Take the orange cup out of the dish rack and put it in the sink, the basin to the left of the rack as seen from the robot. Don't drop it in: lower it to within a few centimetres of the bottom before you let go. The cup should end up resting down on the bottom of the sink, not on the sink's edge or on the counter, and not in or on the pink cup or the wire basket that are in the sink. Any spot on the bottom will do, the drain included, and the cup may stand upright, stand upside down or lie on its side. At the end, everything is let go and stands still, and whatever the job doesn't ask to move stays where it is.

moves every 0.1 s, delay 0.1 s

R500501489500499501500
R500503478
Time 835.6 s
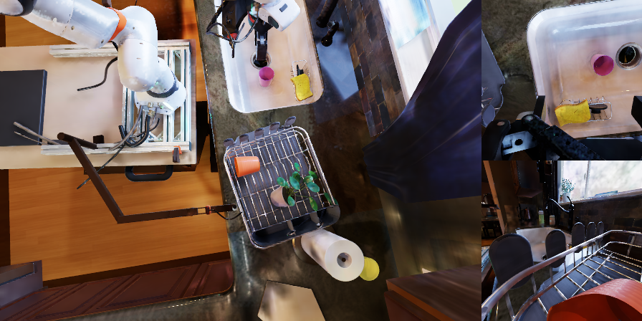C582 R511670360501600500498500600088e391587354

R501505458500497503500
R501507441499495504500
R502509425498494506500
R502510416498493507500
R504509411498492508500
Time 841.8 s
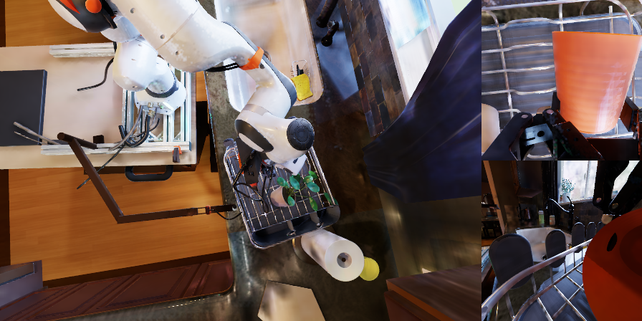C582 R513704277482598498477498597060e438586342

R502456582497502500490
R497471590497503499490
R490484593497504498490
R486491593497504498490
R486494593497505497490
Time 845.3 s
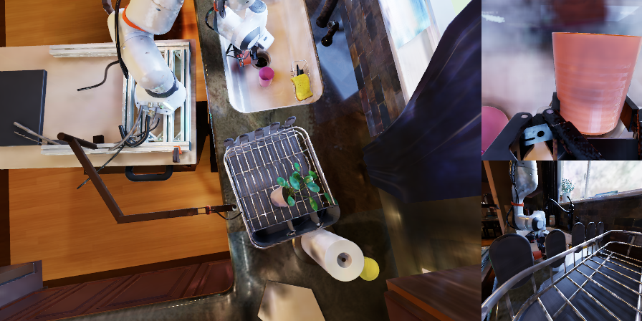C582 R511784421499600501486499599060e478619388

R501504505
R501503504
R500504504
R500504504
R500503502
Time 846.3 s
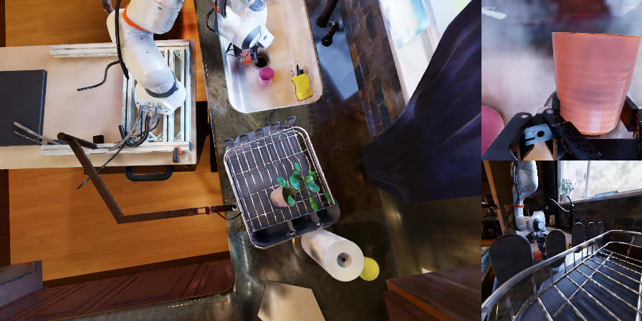C582 R512786423500600500486500599060e478620390

hold
hold
hold
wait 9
R500498500500500500528
R500498500500500500528
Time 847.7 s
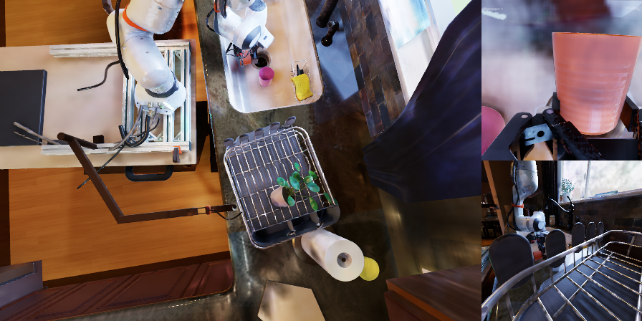C582 R512786422500600500486500599060e478620390

R500498500500500500528
R499499500500500500520
R499488500500500500511
R499478500
R498457500
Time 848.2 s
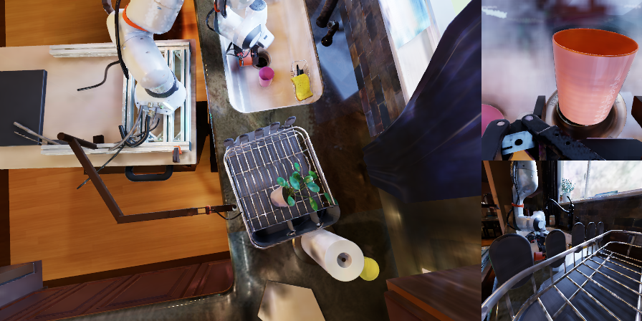C582 R512785422500600499486501599088e477619389

R497440500
R497420498
R496408496
R495404494
R493405494
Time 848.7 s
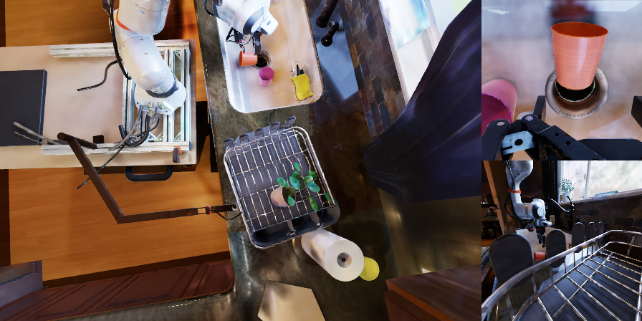C582 R514762424500600499487501599088e467604380

R491420494
R491435496
R491461497
R493481499503499502500
R495496501503499502500
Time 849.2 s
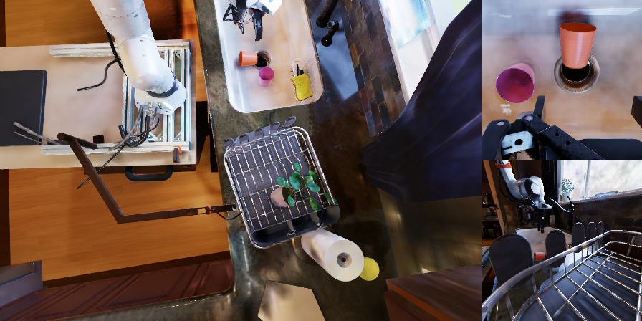C582 R513735422501600497487503599088e448589370

R497502503503499502500
R498503505503499502500
R499502506503499502500
R500502506503499501500
R501502505
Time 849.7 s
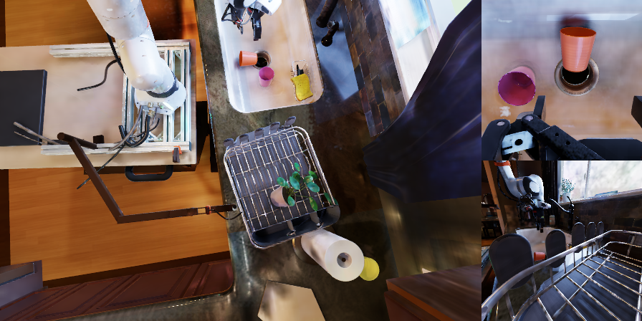C582 R511735421500600498487501599088e446588369

R502502504
R502502503
R502502503
R502502502
R501502501
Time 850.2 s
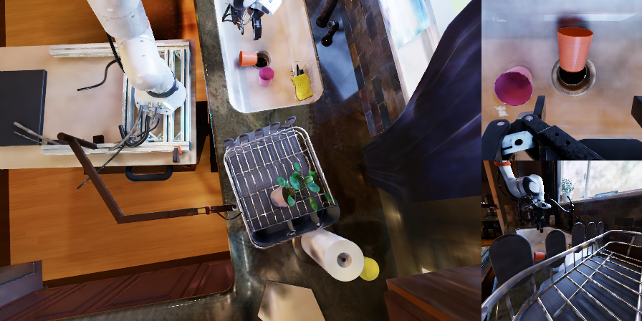C582 R512735422500600500486500599088e446588369

hold
hold
hold
hold
hold
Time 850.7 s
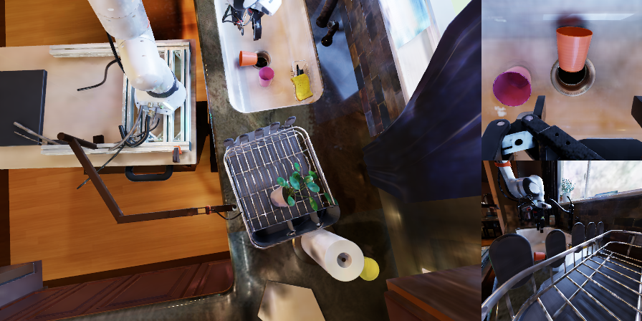C582 R512735422500600500486500599088e447589369

hold
hold
hold
hold
hold
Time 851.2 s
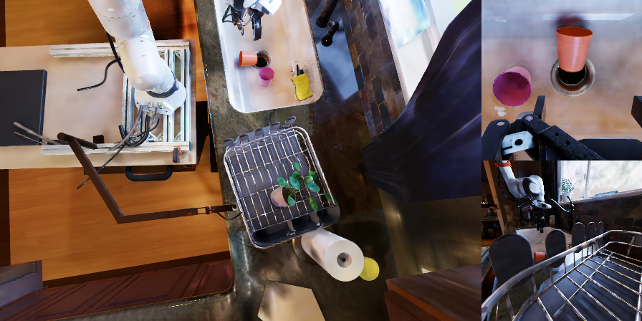C582 R512735422500600500486500599088e447589369

hold
hold
hold
hold
hold
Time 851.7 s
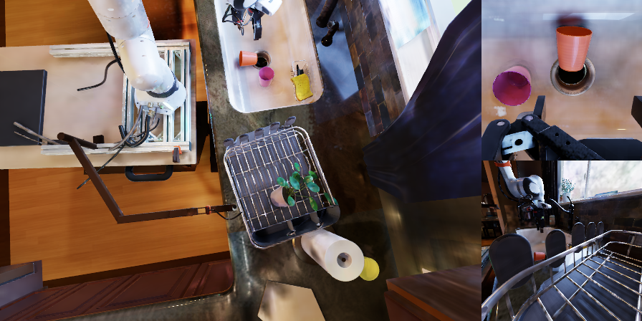C582 R512735422500600500486500599088e447589369

done
